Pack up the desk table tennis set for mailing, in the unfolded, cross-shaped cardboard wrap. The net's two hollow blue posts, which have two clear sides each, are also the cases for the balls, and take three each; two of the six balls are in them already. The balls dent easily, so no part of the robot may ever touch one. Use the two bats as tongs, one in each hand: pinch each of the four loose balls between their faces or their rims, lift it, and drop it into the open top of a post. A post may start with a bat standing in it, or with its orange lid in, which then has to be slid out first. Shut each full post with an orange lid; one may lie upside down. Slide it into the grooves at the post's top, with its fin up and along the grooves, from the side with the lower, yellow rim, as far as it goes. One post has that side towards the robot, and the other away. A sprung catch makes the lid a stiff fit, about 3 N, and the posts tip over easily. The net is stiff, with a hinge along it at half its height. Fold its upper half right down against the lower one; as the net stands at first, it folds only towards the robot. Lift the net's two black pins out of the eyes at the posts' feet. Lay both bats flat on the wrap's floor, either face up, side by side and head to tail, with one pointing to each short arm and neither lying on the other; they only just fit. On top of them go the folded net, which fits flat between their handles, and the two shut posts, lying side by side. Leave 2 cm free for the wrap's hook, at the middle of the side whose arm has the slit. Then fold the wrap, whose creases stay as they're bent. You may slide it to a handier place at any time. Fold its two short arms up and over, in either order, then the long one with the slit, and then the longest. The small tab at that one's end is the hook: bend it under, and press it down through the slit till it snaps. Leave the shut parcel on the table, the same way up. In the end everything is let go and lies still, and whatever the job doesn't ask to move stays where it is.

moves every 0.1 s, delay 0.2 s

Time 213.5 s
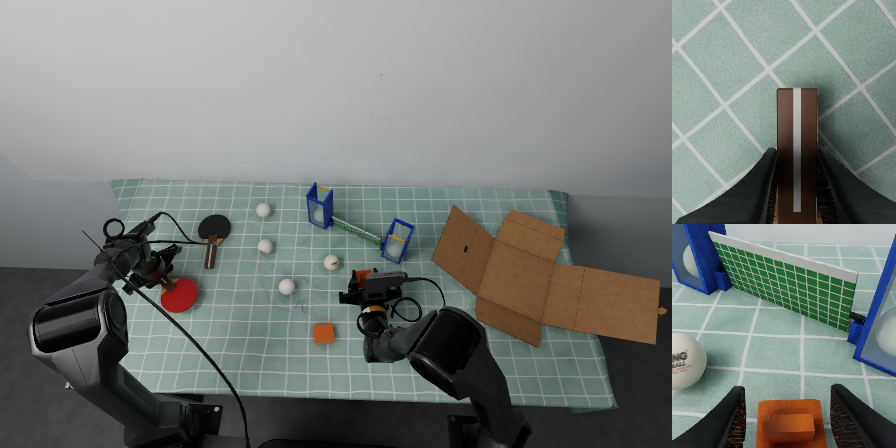C560 R519719340489544589599502511046 L394720337481597513565503576022

R500487493499498498500 L523489497499525501490
R498489493498496498500 L523489497499525501490
R495494493498494498500 L523489497499525501490
R493497493498492499500 L523489497499525501490
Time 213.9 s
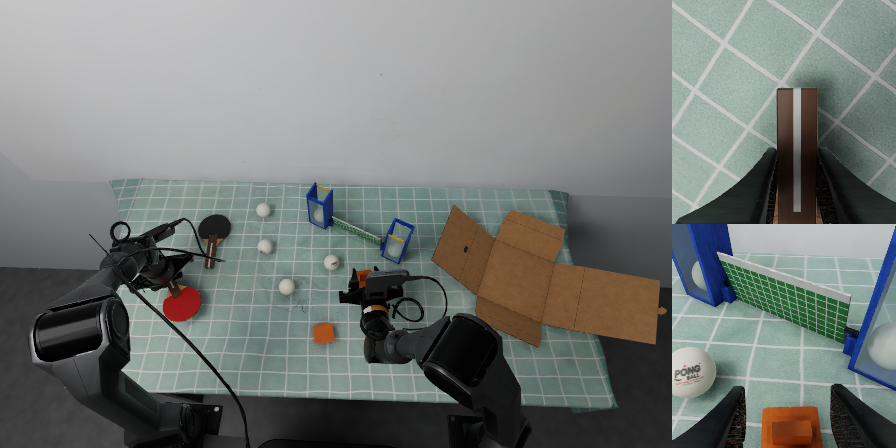C560 R519714339488544589599502512046 L401720335485598514583505556022

R491500494498491499500 L523490496500525501490
R490500493499491499500 L523490496500525500490
R491500494499491499500 L523490496500525500490
R492500494499492499500 L523490496500525500490
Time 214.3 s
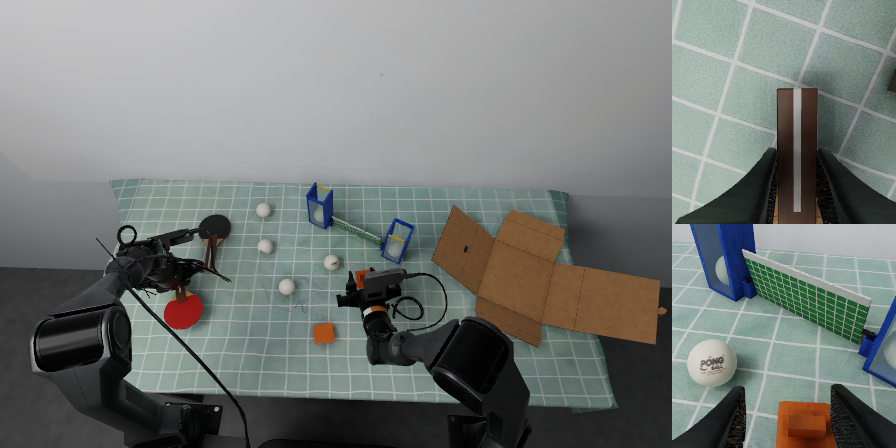C560 R516713337481546587598501521046 L408719332490598515595505531022

R491500494498491500500 L523490495500525500490
R491499494498491500500 L523491495499525500490
R492499494498492500500 L523491495500525500490
R492499494499492500500 L523491494500526500490
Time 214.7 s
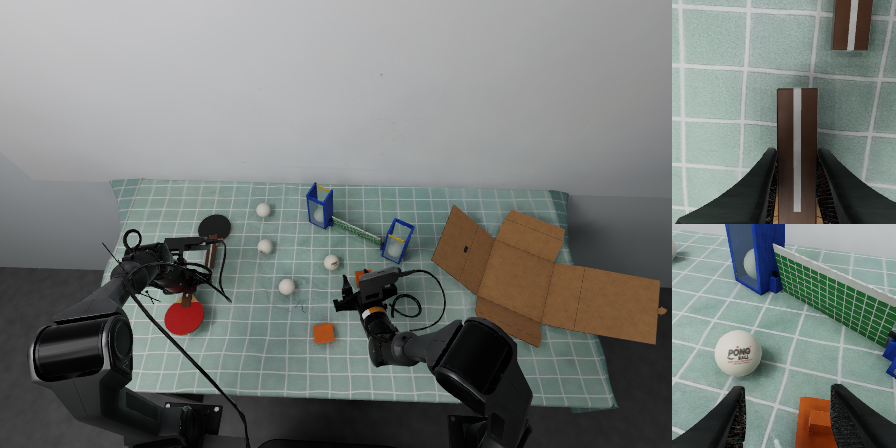C560 R512713335473547584595501530046 L414718329495599516600505504022

R492500494499492499500 L523491493500526500490
R491500494499491499500 L523491493500525500490
R491499493499491499500 L523491493500525500490
R492499493498491500500 L523492493500525499490
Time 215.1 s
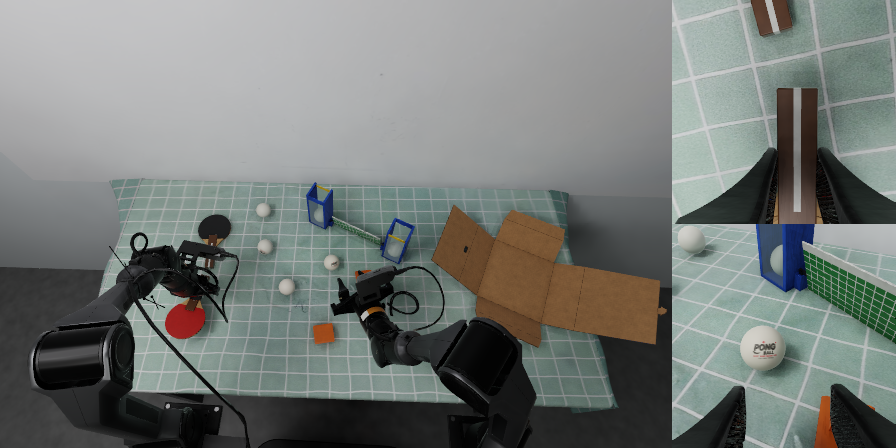C560 R509713334465549580592502539046 L421717326500599515597504477022

R492499493498492500500 L523492492500525499490
R492499493498492500500 L523492492500525499490
R492499493499492499505 L523492491501526499490
R492498493499492499505 L522492491501526498490
